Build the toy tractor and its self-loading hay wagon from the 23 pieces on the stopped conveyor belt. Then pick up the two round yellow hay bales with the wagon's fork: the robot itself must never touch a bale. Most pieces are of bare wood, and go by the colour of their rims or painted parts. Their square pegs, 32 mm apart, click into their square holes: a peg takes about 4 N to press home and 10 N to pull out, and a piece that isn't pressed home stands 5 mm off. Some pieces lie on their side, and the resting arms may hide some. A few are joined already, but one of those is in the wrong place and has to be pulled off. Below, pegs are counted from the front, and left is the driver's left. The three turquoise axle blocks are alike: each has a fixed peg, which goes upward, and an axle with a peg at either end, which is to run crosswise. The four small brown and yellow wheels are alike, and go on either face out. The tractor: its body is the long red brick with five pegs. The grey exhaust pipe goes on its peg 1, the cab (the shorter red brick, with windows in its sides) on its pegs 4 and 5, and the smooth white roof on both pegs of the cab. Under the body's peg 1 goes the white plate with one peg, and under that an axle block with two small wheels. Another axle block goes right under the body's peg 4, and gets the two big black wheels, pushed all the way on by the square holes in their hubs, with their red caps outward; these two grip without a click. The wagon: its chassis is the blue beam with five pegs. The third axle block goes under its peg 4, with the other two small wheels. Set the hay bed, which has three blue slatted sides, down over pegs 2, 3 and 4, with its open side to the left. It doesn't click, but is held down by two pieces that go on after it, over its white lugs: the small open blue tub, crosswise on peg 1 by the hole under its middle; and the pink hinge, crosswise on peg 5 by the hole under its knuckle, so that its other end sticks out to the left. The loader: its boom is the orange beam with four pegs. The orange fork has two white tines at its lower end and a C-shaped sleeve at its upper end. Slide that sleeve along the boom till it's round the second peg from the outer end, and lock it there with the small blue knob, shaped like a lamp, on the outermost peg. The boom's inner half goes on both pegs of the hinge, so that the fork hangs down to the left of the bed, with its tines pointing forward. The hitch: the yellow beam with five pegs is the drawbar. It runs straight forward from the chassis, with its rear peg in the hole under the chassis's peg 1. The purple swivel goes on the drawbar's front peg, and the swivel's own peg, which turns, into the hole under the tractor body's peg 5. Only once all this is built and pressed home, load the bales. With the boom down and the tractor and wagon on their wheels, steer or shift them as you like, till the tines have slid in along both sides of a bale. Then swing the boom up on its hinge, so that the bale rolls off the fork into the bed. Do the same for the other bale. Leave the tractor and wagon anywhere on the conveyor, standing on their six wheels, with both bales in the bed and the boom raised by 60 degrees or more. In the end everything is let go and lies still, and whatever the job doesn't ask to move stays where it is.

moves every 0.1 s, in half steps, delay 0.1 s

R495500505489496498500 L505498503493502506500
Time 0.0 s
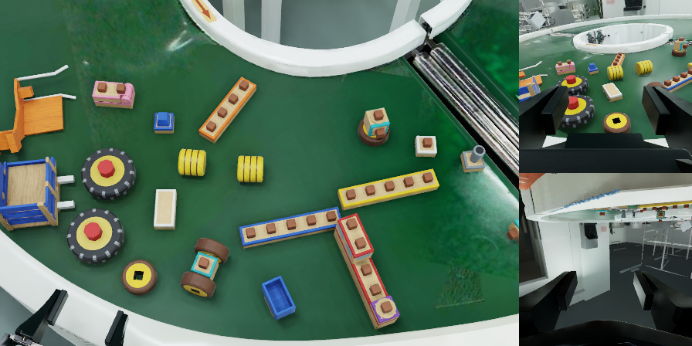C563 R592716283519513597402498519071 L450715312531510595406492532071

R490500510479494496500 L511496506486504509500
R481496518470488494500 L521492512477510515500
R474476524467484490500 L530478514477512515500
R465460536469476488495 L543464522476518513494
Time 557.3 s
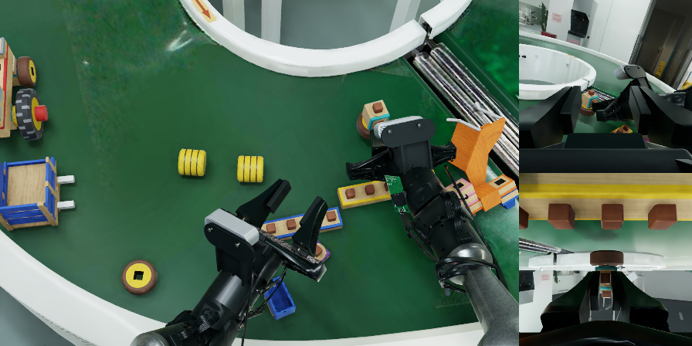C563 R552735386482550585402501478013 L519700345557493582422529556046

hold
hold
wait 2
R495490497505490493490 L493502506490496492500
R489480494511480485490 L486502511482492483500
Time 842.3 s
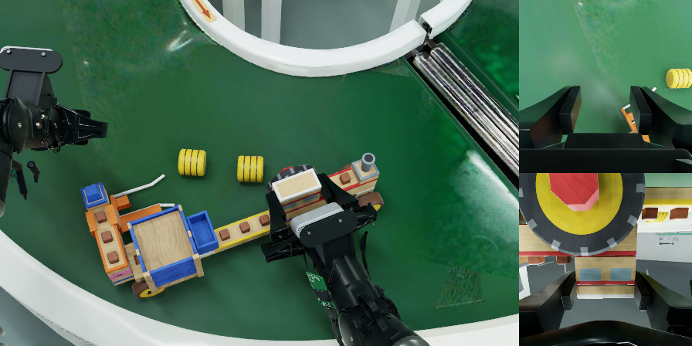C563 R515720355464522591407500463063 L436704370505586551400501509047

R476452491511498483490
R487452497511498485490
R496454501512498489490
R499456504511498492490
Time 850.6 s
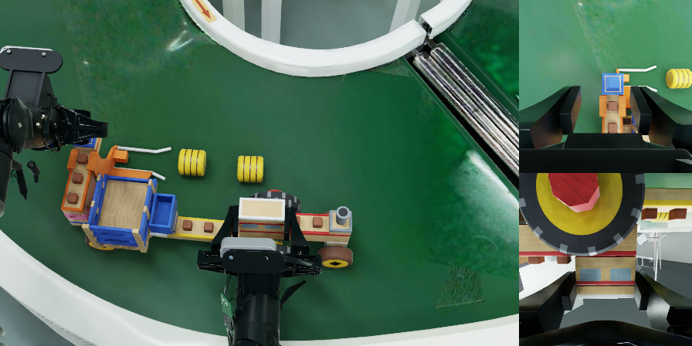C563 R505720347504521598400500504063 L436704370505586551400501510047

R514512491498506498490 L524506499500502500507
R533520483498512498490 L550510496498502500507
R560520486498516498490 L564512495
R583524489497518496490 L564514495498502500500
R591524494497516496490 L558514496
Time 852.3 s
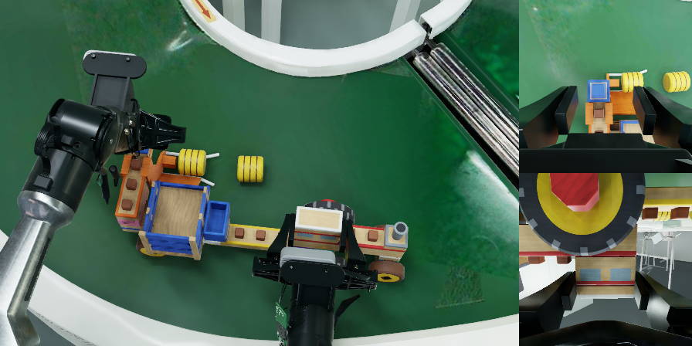C563 R525720343511521597401500511063 L461705370507586551401501512053

R518516500 L498510498
R520516500 L496510499
R523516501500506498490 L494510499
R523516501500506498490 L494508499
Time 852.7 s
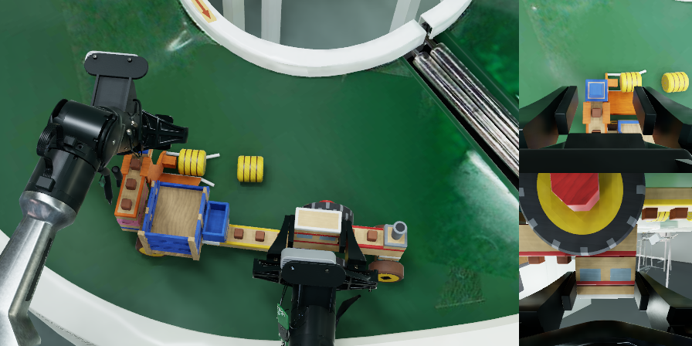C563 R524720343509521597400500509063 L462705370507586551401502512053

R523516501500506498490 L494510499
R523516501500506498490 L496508501
R521514502498506498490 L498504500
R519514502498506498490
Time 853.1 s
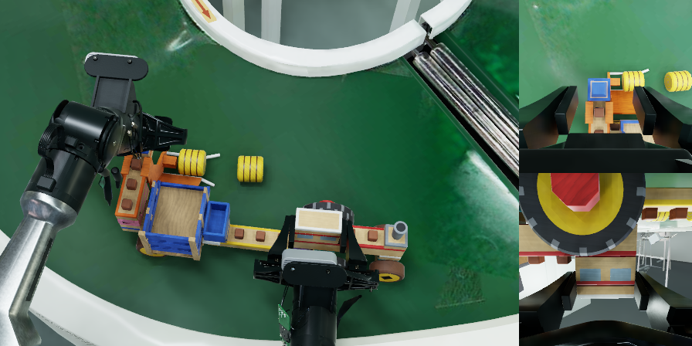C563 R524720343509521597400500509063 L461706370506586551401500512053

R516512501498506498490
R512512500
R508510500
R504510499
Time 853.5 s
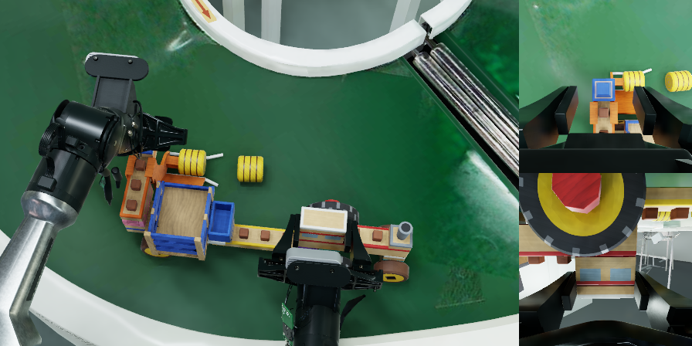C563 R526720343511520597401500511063 L461706370506586551401500512053

R502510500
R500508498
R498508498
R498508498
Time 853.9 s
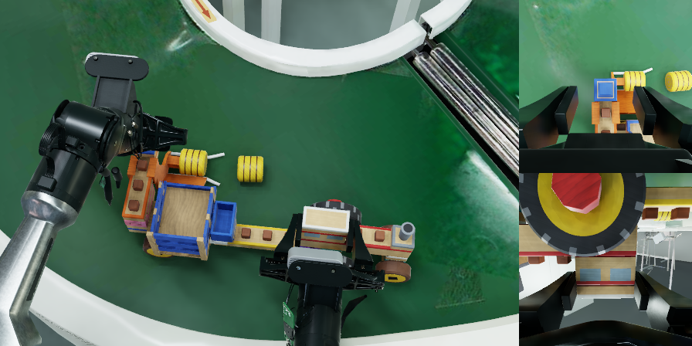C563 R527720343512520597401500512063 L461706370506586551401500512053

R498508498
R498508498
R498506498
R498506498
R498506498
R498506498
R498506498
R498504498
R498504498
R498504498 L498524500496498499500
R498504498 L496546499494498499500
R498504498 L494562501492498500500
R498504500 L495564505492496500500
R498504500 L495556513
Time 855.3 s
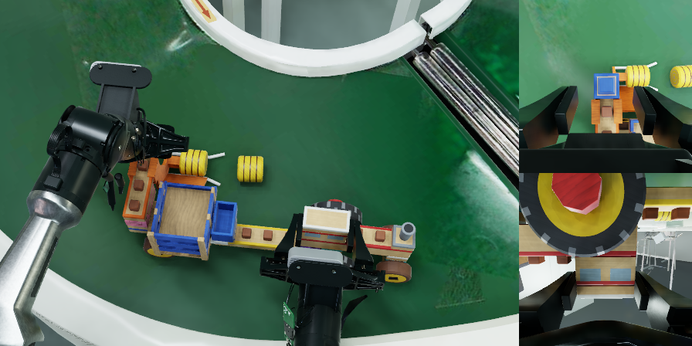C563 R527720343512520597401500512063 L461713369505588548401500511053

R498504498 L495550517
L493542518
L495536517
L501524514504498497500
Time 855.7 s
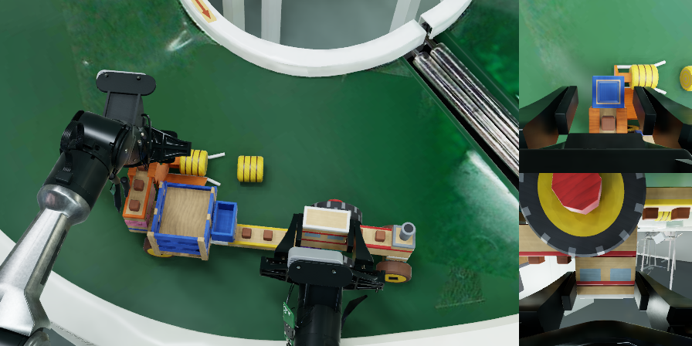C563 R527720343512520597401500512063 L461721372505589546401500510053

L504512511504500497500
L504504507
hold
L500498502502500500495
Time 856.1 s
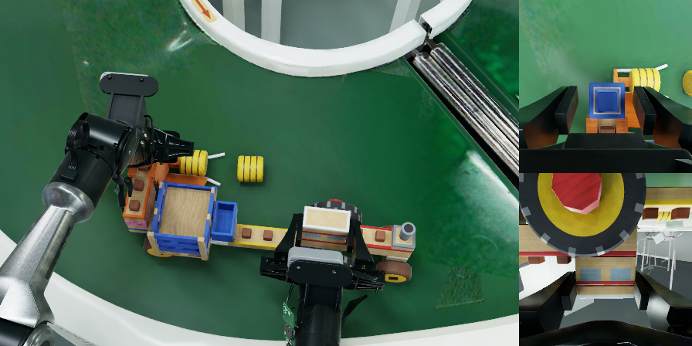C563 R527720343512520597401500512063 L461724373506588547401501510053

L500498500502500500495
L500498500502500500495
L500498500502500500495
L500498498502500500495
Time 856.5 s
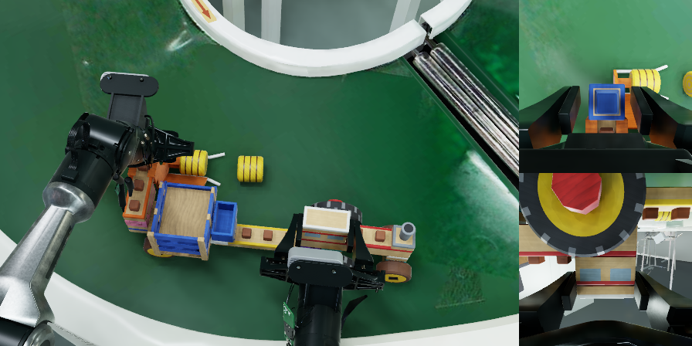C563 R527720343512520597401500512063 L461724373506588547401501510047

L500496498502500500495
L500496498500500500495
L500494500500500500495
L500494500500500500495
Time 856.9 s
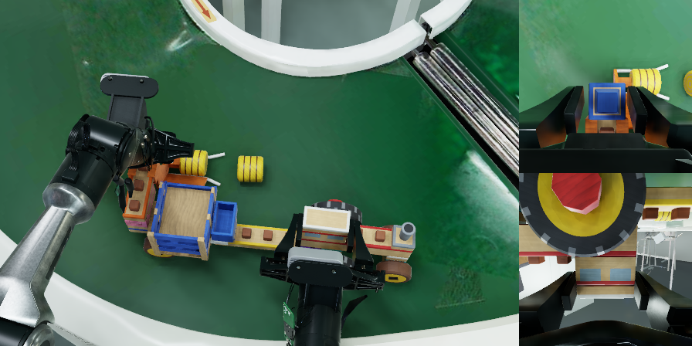C563 R527720343512520597401500512063 L461724373506588547401501510041

L500494500500500500495
L500494500500500500495
L500496500500500500495
L500498500500500500495
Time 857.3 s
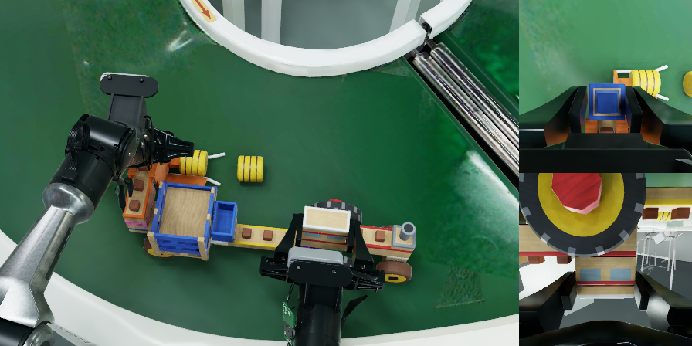C563 R527720343512520597401500512063 L461724373506588548401501510034

L500500498500500500495
L498500498500500500495
L498500498500500500495
L498500498500500500495
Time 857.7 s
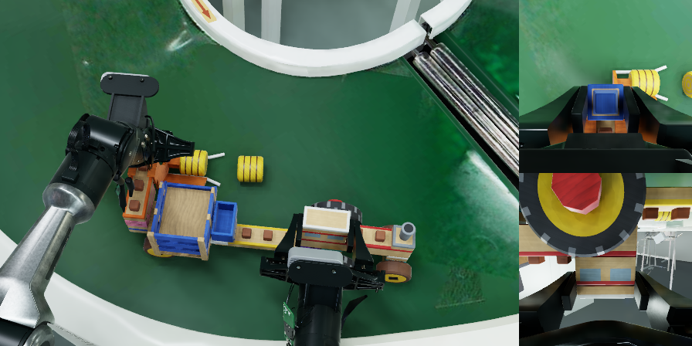C563 R527720343512520597401500512063 L462724373506588548401501510031

L498500498500500500508
hold
hold
hold
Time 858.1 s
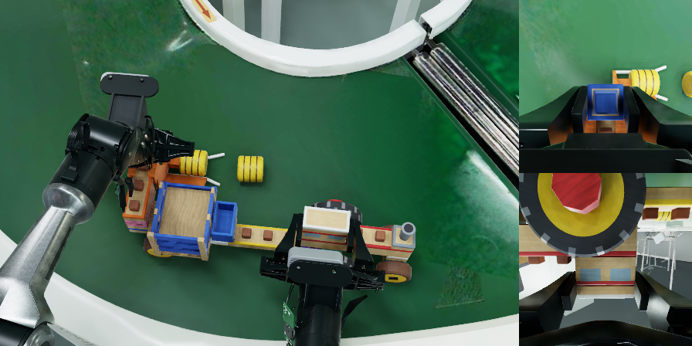C563 R527720343512520597401500512063 L462724373506588548401501510031

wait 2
L502486491502502500500
L507470482504502499500
L505458474508502500500
L505450473510502500500
L506452472510502500500
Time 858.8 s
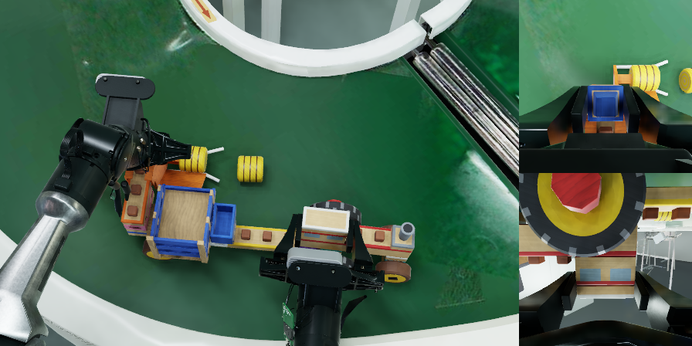C563 R527720343512520597401500512063 L461719371506586550401501510032

L506458470508502498500
L506466472508502498500
L506474472506502499500
L504480481
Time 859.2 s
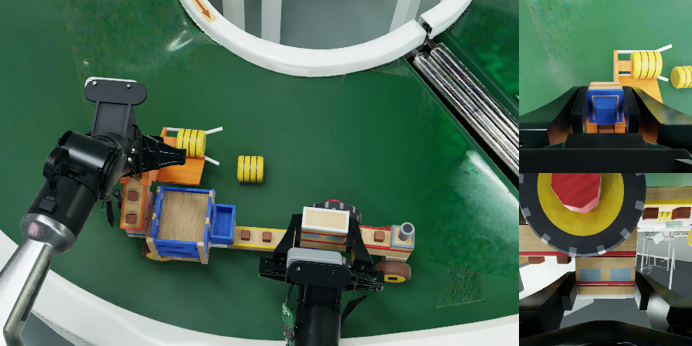C563 R527720343512520597401500512063 L460712366506583555401501510032

L503484487504500499500
L503492493
L504498497
L504502501
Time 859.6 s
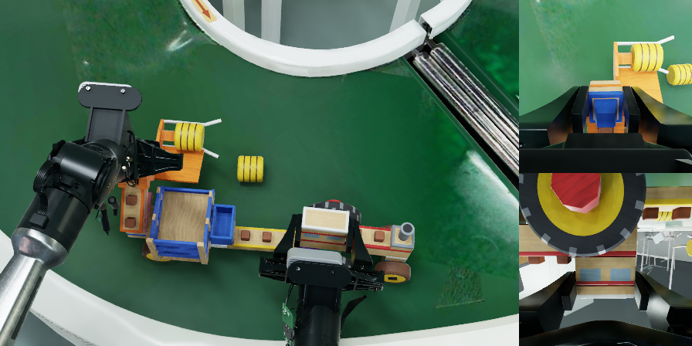C563 R527720343512520597401500512063 L460709364507582557401501510032

L505504503
L505504505
L505504505
L505504505
L505504503
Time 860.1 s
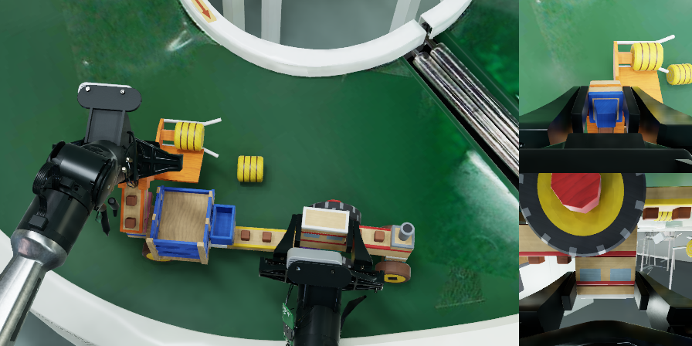C563 R527720343512520597401500512063 L460709363507582557401501510032

L505504503
L505504503
L505504503
L503502504
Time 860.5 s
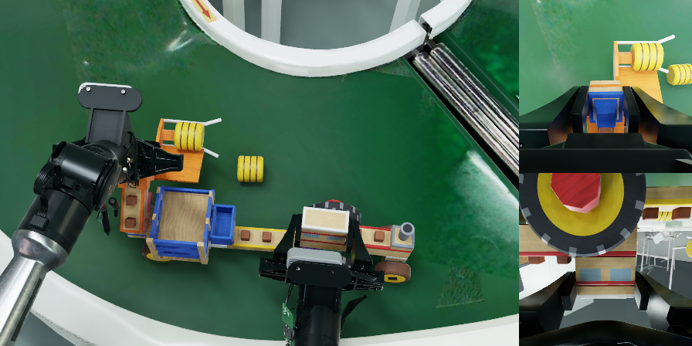C563 R527720343512520597401500512063 L460709363506582557401501510032

L503502504
L502502502
hold
hold
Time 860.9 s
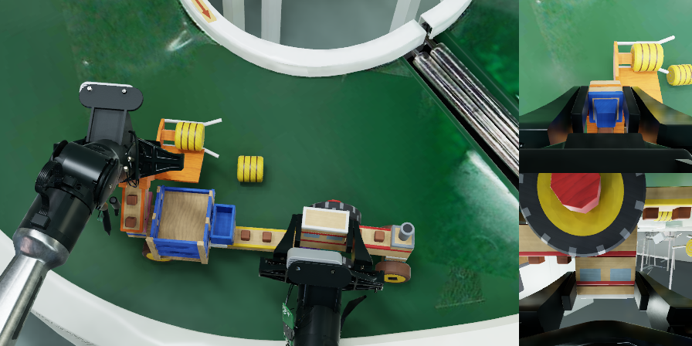C563 R527720343512520597401500512063 L460709364506582557401501510032

L501492484504498501500
L499484465510498500500
L497478458520498498500
L497478458526500497500
L500482461530500498500
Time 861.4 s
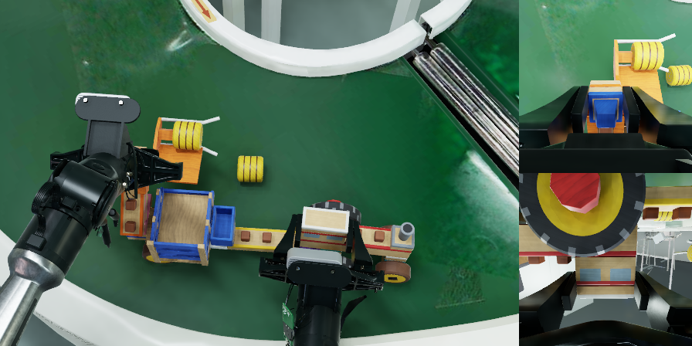C563 R527720343512520597401500512063 L460706360506577563400500509032

L501486463530500498500
L499490464529500500500
L499496464529502500500
L497500466525500501500
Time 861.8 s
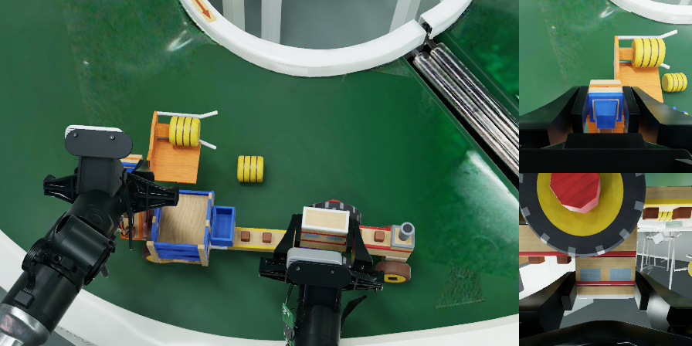C563 R527720343512520597401500512063 L459703354506564576400500509032

L495506468523500501500
L492510473519498504500
L489512476517498505500
L485514479516496507500
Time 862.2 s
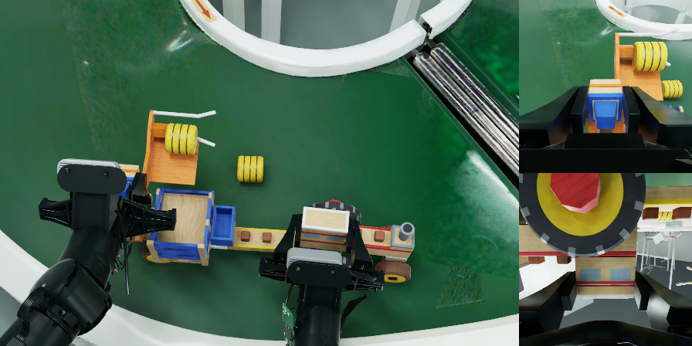C563 R527720343512520597401500512063 L459701349507552585400499508032

L482516481514496507500
L481516486512494508500
L479516488510494510500
L488510490509496504500
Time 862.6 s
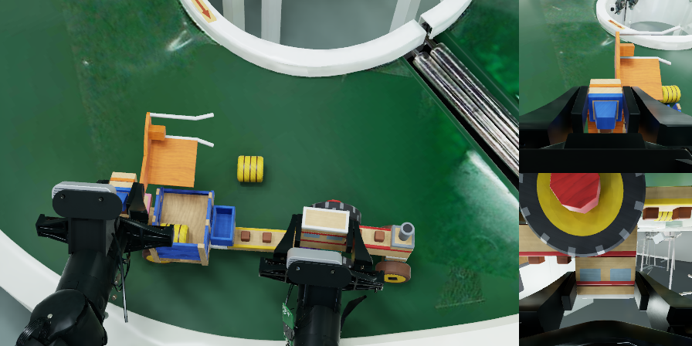C563 R527720343512520597401500512063 L459700346507543590400500508032

L494504491505498497500
L493506495
L494506499
L495506503
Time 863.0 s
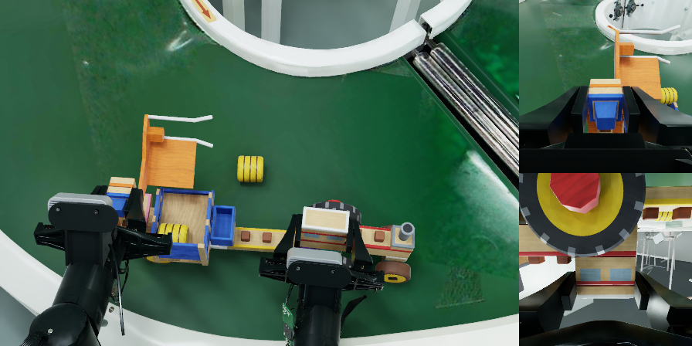C563 R527720343512520597401500512063 L458700344509540591400502509032

L495506503
L495506503
L495506503
L495506503
L495506503
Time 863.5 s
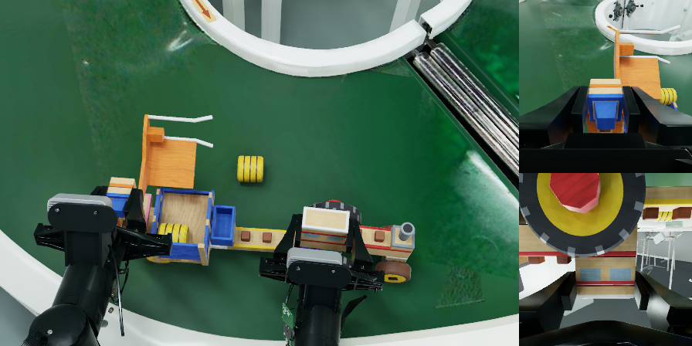C563 R527720343512520597401500512063 L458700344509540591400502509032

L495506503
L495506503
L496504501
L496504501
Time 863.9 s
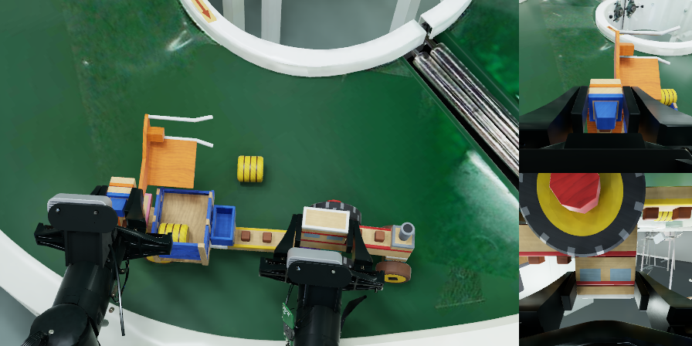C563 R527720343512520597401500512063 L458700345509539591400502508032

L496504501
L496504501
L496504501
L496504501
L498504500
L498504500
L498504500
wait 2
L502498512494502499500
L505494524489502498500
L510492529487504497500
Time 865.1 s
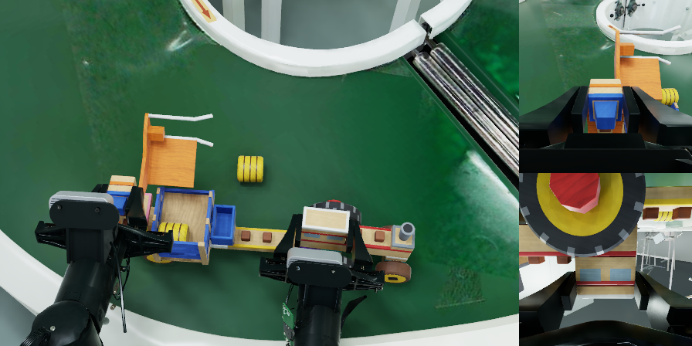C563 R527720343512520597401500512063 L458700346508541591400501508031

L514490530487506495500
L516488529487508495500
L518484527489508494500
L518482529486506493500
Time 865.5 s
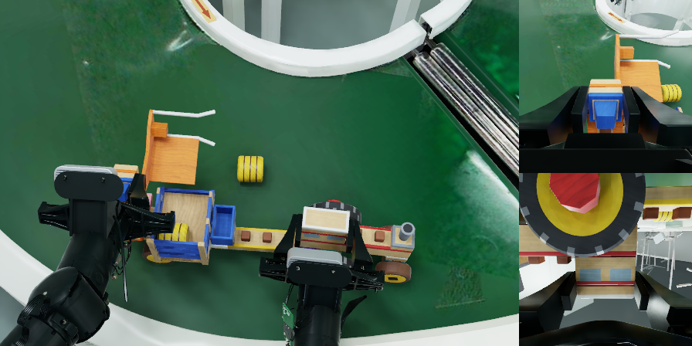C563 R527720343512520597401500512063 L459701350508551586400501508032

L517478531486504493500
L516480536484504493500
L514478540484504491500
L514480540482504491500
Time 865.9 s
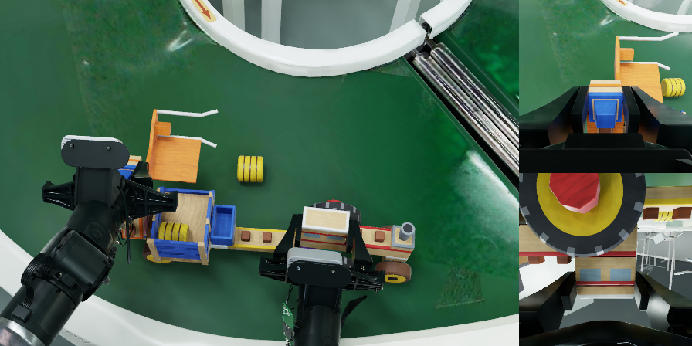C563 R527720343512520597401500512063 L459703355507563577400501508032

L514480538482504491500
L514482540484502491500
L512482540484502491500
L514488546490502490500
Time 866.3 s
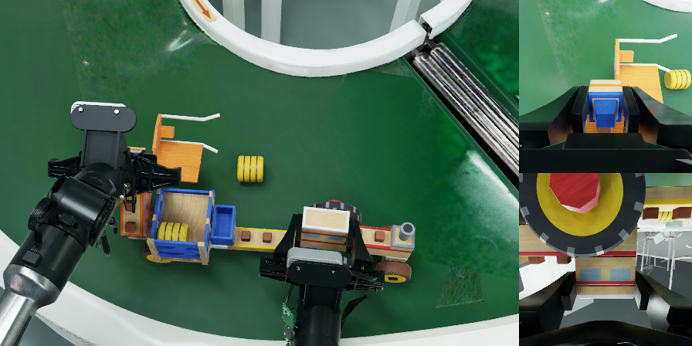C563 R527720343512520597401500512063 L460706360506576564400501508032

L515494552494502491500
L515498554500500490500
L515500552504500489500
L514500546506500489500
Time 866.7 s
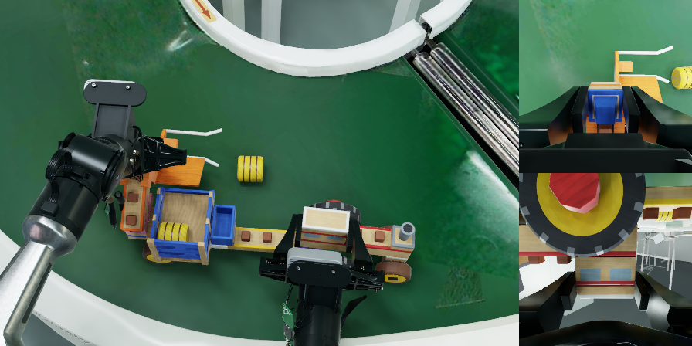C563 R527720343512520597401500512063 L460714367505584554400501508032

L513496542508500488500
L511480532512500487500
L512474530514500487500
L512472530514500487500
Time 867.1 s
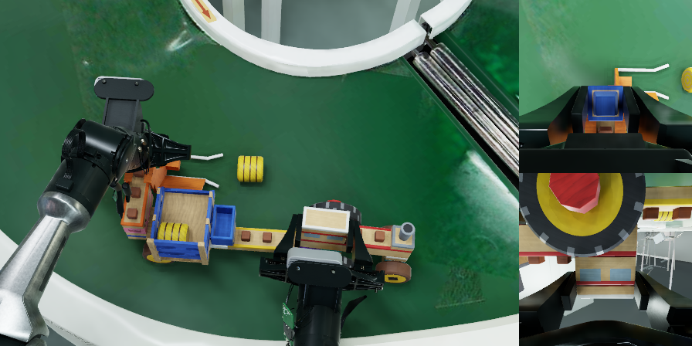C563 R527720343512520597401500512063 L460722371504588548400501508032

L512466528516498489500
L509464523516500490500
L506466517514500491500
L507470515513500493500
